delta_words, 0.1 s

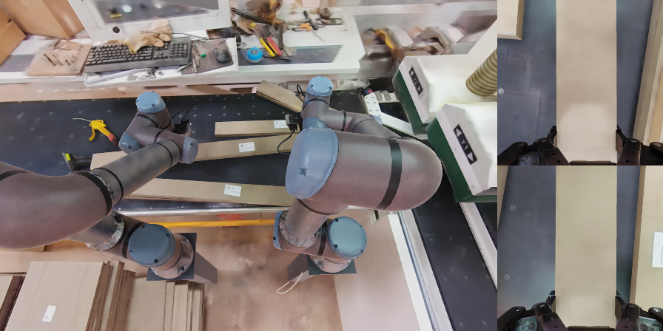R 207 896 581, 0 100 0, -10 0 100, 70. L -309 896 528, 0 100 0, 9 0 -100, 70. Camera 975, -2 88 47, 100 2 0

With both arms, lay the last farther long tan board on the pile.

R right 1 up 12 away 1 tipaway 0 close 14 L up 12 away 1 tipaway 0 close 14
